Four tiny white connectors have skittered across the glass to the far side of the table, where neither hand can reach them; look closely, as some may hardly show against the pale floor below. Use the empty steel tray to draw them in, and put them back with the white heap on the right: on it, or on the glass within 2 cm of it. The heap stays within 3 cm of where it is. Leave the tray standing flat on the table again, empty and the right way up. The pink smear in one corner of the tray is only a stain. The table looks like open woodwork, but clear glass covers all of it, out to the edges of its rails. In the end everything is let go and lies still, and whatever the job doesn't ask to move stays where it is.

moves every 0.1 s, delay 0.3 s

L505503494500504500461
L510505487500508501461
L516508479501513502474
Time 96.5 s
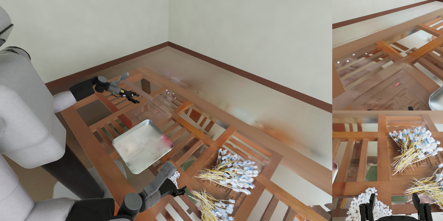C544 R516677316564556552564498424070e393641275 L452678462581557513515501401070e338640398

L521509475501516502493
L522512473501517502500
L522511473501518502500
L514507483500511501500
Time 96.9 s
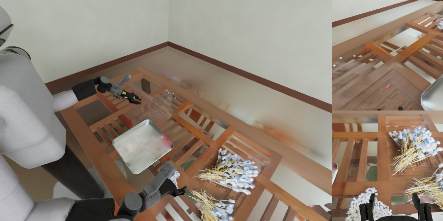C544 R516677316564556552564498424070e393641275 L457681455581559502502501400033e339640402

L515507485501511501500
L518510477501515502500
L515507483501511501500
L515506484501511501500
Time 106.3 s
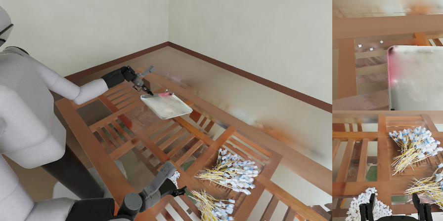C544 R516677316564556552564498424070e393641275 L474686486547584525561488422001e385629415

L504496512498490500499
L503497511498492500499
L502498512498491501499
L502497511499492501499
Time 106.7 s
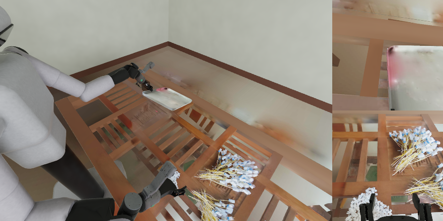C544 R516677316564556552564498424070e393641275 L473684497537587534578491438001e395623415

L504497508499494500499
L503499504499496500499
L503498504499496500499
L502498506499496500499
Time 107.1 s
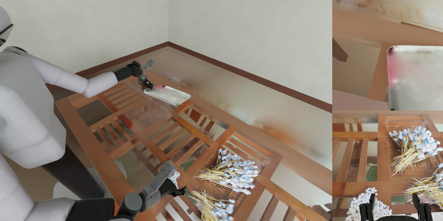C544 R516677316564556552564498424070e393641275 L472684502530588537585493448001e400618417

L502497507499496500499e502492509
L501497507500495500499
L501497507501497501499
L503498502
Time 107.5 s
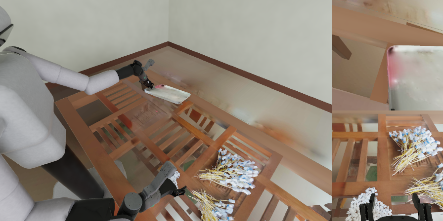C544 R516677316564556552564498424070e393641275 L472684504527589538588493453001e402615419

L503499500
L502499500
L502499500
L502499500
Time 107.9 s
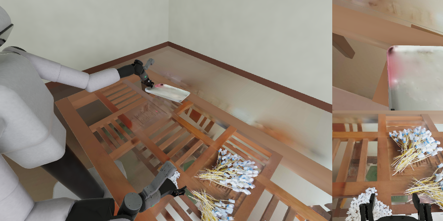C544 R516677316564556552564498424070e393641275 L471684506525588539589494456001e402613421

L502498500
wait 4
L500507500499500499499
L500513500
L499517499499499500499
L500517497
L502511485499495500499
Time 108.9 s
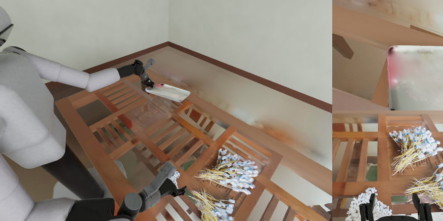C544 R516677316564556552564498424070e393641275 L472686506526588539589493456001e402612421

L503507473498491501499
L509505462498490500499
L510505459498490500499
L508505466498492500499
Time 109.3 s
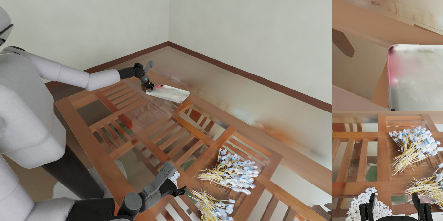C544 R516677316564556552564498424070e393641275 L472688503523588541593493463001e404612419

L508504467498492500499
L508503465499489500499
L509502468499492500499e503502484
L510502467498494500499e502502487
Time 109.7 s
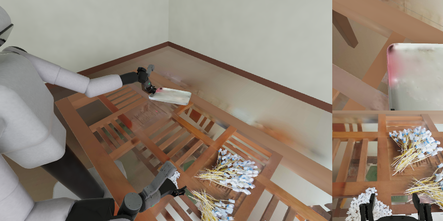C544 R516677316564556552564498424070e393641275 L475689490517589543597492477001e408613408

L508501468500493502499
L510502470499495501499
L510502470500496501499
L509502468500494501499
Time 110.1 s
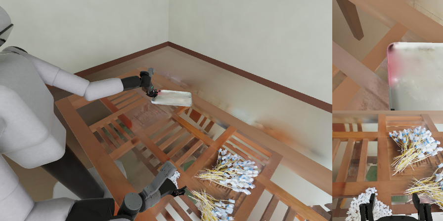C544 R516677316564556552564498424070e393641275 L479689477512590543599491491001e409614403

L507502473500496502499
L506502472
L507501466499499501499
L505501473
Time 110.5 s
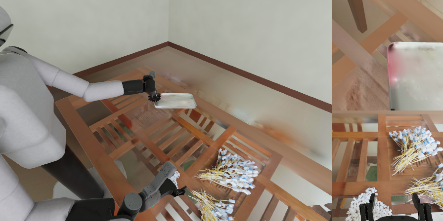C544 R516677316564556552564498424070e393641275 L483690466508590543600492498001e409614401

L505501473
L506501467500499500499
L505500473
L504500473500502501499
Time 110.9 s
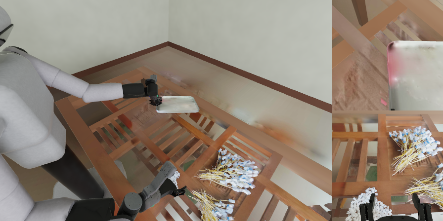C544 R516677316564556552564498424070e393641275 L486690454507591541600492501001e408615400

L504500467499503501499
L503500474
L495501479500508501499
L487501478499513501499
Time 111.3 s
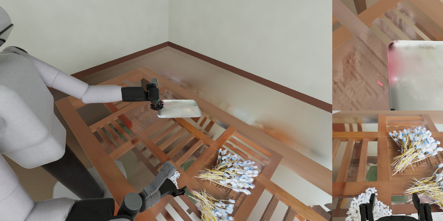C544 R516677316564556552564498424070e393641275 L488689441508592539600492500001e406618399

L482503485498515500499
L480503495499516500499e465527512
L479503501500515500499e465522517
L478503503501516501499
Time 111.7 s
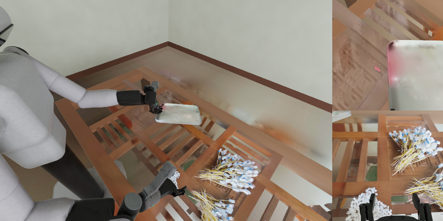C544 R516677316564556552564498424070e393641275 L485689433514592537598492484001e399624398

L476503500499516501499
L474502499499515501499
L471502496499515501499
L470502492499515502499
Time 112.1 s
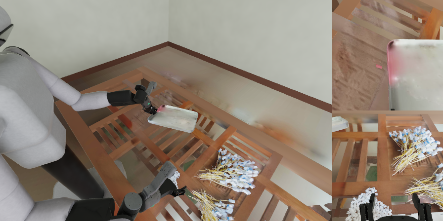C544 R516677316564556552564498424070e393641275 L478689434522593531592491462001e386633402

L467503488499513502499
L466503482498511501499e466512481
L473503483498508501499
L472503485498508501499
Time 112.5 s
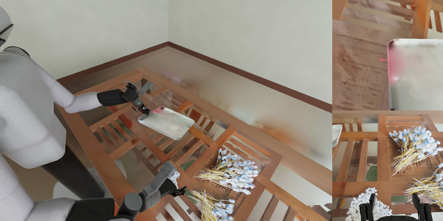C544 R516677316564556552564498424070e393641275 L468689432526593526583492445001e374638402

L468502484498510502499
L471502488499508502499e473504488
L471503485498506501499e473502490
L467502484499508502499
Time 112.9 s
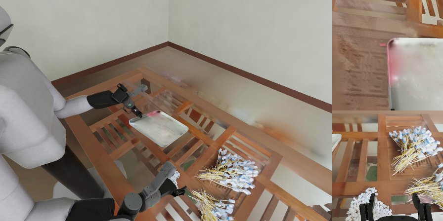C544 R516677316564556552564498424070e393641275 L455689426528594520573492432001e361641396

L471502487499506502499
L474502487499504501499e475499495
L475502485499504501499e475498496
L477502486499504502499
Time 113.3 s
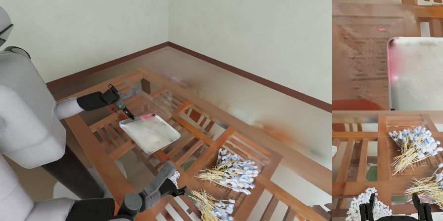C544 R516677316564556552564498424070e393641275 L444689420528595516567492426001e351642391

L482502488499503501499
L485502491499502501499e485498501
L487502492e487498504
L489502494
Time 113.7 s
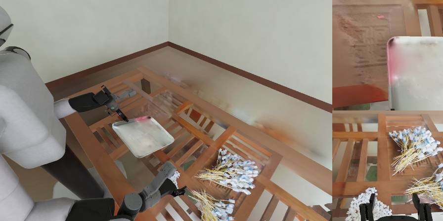C544 R516677316564556552564498424070e393641275 L436689416528595513563492423001e343641389

L490502494
L491501495499501501499
L492501494
L492502495
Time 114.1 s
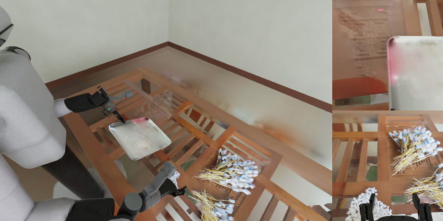C544 R516677316564556552564498424070e393641275 L432689414528595513563492422001e338640389

L492502496500501501499
L495502497e495499506
L497501498e497499506
L498501499
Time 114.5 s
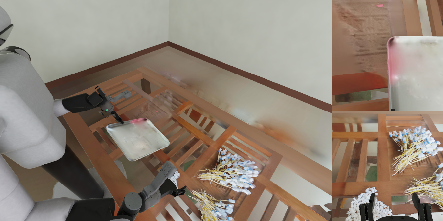C544 R516677316564556552564498424070e393641275 L430689412528595512562492422001e336640389

L499501499
L499501498
L499501498
L499501499
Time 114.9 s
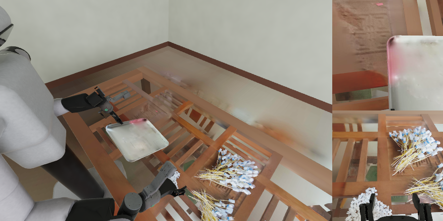C544 R516677316564556552564498424070e393641275 L430689412527595512561492421001e334639392

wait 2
L500499503502502497499
L500497506505503493499
L500497521506505493499e478490539
L501499531505506495499e484488547
L501498535505504497499
L501499535504504498499
L503500537503505497499e493483543
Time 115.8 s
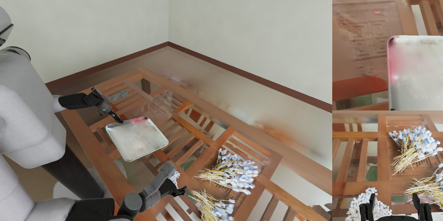C544 R516677316564556552564498424070e393641275 L430689418536592515555492417001e328636401

L502500543504504497499e493479547
L501499544505504498499
L502500542504505498499
L503499542504505497499
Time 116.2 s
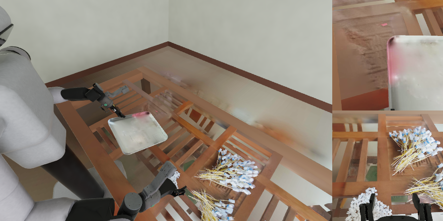C544 R516677316564556552564498424070e393641275 L431689431541590516549493413001e325630417

L502499543504504497499
L502500542504504498499
L502500542504504498499e500477527
L503500543504504497499e501478525
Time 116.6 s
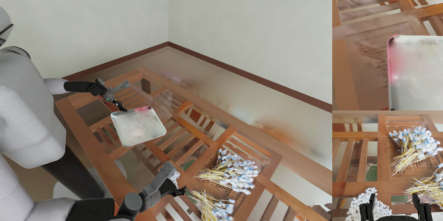C544 R516677316564556552564498424070e393641275 L432690446545588516542494410001e323622430

L502500542505505497499
L502501541504505498499
L502501541504505498499
L503500542504504497499
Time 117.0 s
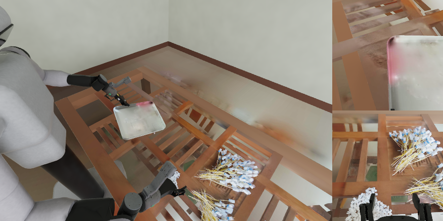C544 R516677316564556552564498424070e393641275 L433691461550585516536497407001e323614439

L502501541504504497499
L502501539503504498499
L502500536503504498499
L503498531503503497499
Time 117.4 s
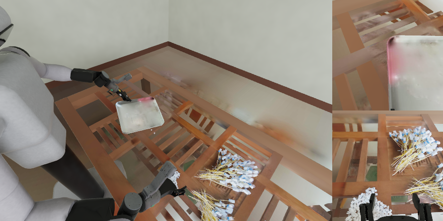C544 R516677316564556552564498424070e393641275 L434692476554583516529500404001e325609444

L502499525502502498499
L502499517
L502498515502501499499
L503497513502502498499
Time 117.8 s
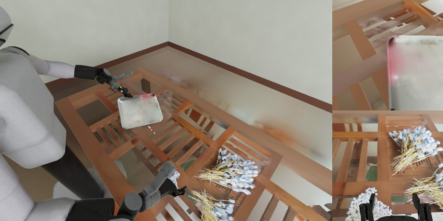C544 R516677316564556552564498424070e393641275 L434693487557581515524502403001e328607447

L501498513
L501497511
L502497511501501499499
L503497510
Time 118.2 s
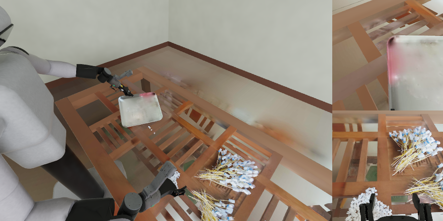C544 R516677316564556552564498424070e393641275 L434693491558580516522503403001e330607448

L502498511501501499499
L502497508
L501497505
L502497502
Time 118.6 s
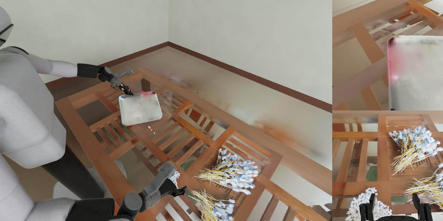C544 R516677316564556552564498424070e393641275 L435693495559580515521503402001e331607448

L502498501
L502498502
L501498501
hold
hold
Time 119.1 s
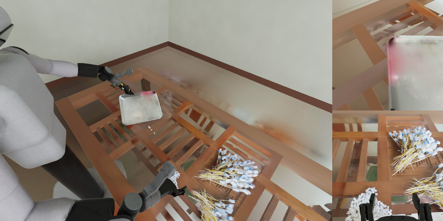C544 R516677316564556552564498424070e393641275 L435693496559579515521503402001e332607448

hold
L505503499501501500499
L510507497501501501499
L513511494499501502499
L514511493
L514509492500501501499
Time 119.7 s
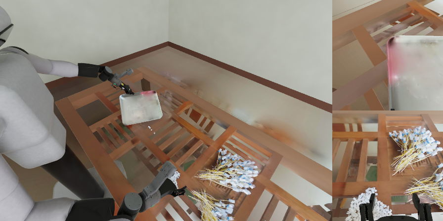C544 R516677316564556552564498424070e393641275 L437694496559579516520505402001e333608448

L512509490
L508507478
L505505468
L503504471
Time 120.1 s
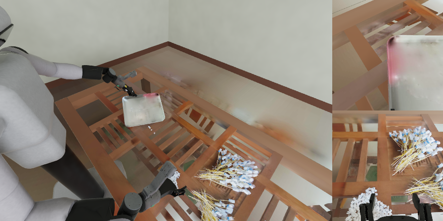C544 R516677316564556552564498424070e393641275 L442697493558580515518505402002e337611447

L504504471
L506502469
L507502466
L506503465
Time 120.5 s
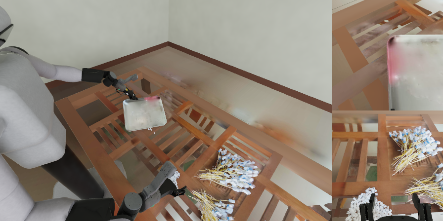C544 R516677316564556552564498424070e393641275 L444697483558580516519506402002e336614445

L505502465499499501499
L504503465e498515485
L504502465499499500499e497517482
L504502464
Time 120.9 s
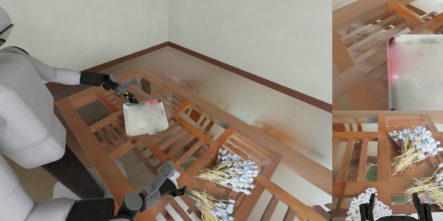C544 R516677316564556552564498424070e393641275 L447697470557581516519505402002e335617441

L504502466499499500499
L504502466500499501499
L504503463500498501499
L504503464
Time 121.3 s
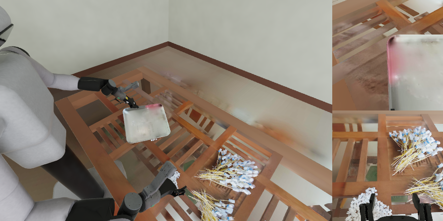C544 R516677316564556552564498424070e393641275 L449697457557580516521505402002e335623435

L503503464499499500499
L504502463
L504503464499499501499
L504502464
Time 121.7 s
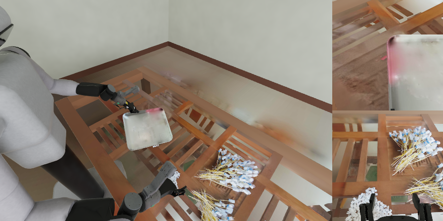C544 R516677316564556552564498424070e393641275 L451697445557580519524506403002e335628429

L504502463499498500499
L503502464e503513474
L503502466
L503502470500499501499
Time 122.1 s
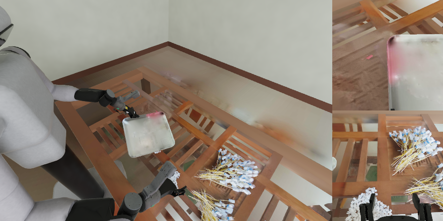C544 R516677316564556552564498424070e393641275 L453697432556580520527505404002e337633421

L503502472
L502502476499499501499
L500501485
L500501487
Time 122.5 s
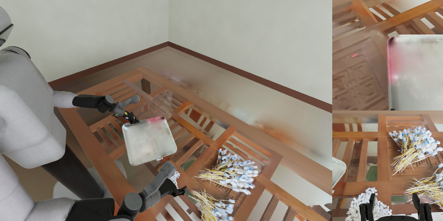C544 R516677316564556552564498424070e393641275 L455698422556580521528505404002e338636414

L500501488
L500502487
L500502489
L500502490
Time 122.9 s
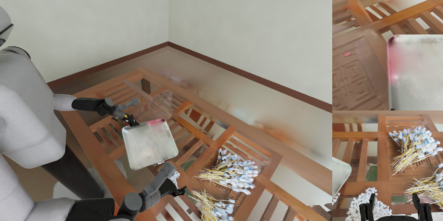C544 R516677316564556552564498424070e393641275 L456697416555581521529504404002e340638410

L499502490500499500499
L499502490
L499502491
L500502495
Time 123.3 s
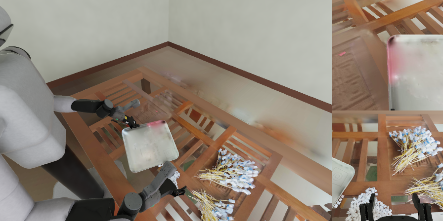C544 R516677316564556552564498424070e393641275 L456697413556580521530504405002e340639408

L499502498
L499502498
L499502498
L499502498
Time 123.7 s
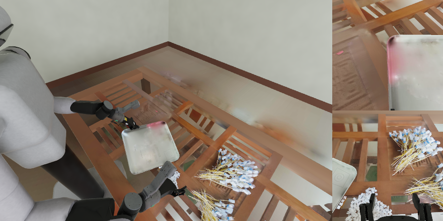C544 R516677316564556552564498424070e393641275 L456697411556580521530504405001e340639406

L499502499
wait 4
L501500496
L502500492
L503500489
L504500489
L505500490
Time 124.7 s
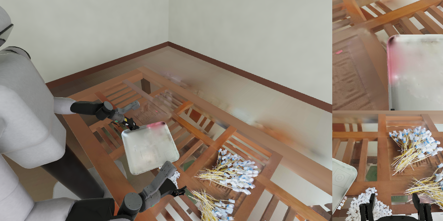C544 R516677316564556552564498424070e393641275 L456698409555581521530504405002e341639405

L505499490
L503499494
L502499498
L497500510
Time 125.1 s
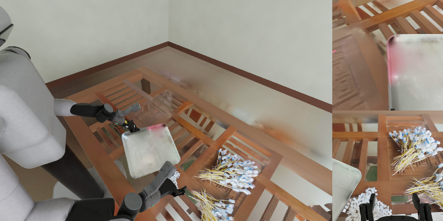C544 R516677316564556552564498424070e393641275 L457698406555581521530504405002e342640403

L494501520
L495500518
L496503513499500499499
L497506510496500498499
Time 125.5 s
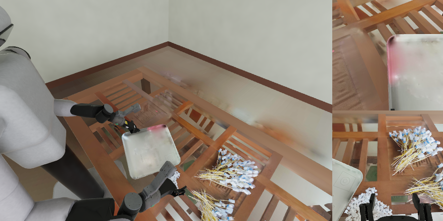C544 R516677316564556552564498424070e393641275 L457699407555581520529504405002e342640404

L496509513496499498499
L496508512497499499499
L497507510497500499499
L498504507
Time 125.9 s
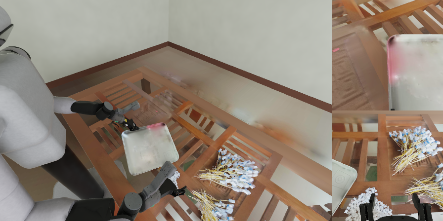C544 R516677316564556552564498424070e393641275 L456701411557581517530500405002e339638407

L498504506
L498504506498500499499
L498505507
L498505509498499499499
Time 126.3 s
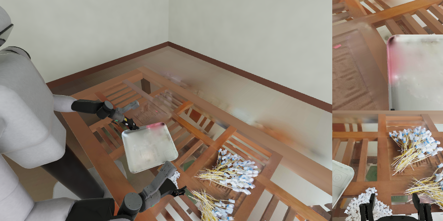C544 R516677316564556552564498424070e393641275 L455703413557581515529497404002e338638410

L498504506
L498502505
L498502503
L498502503
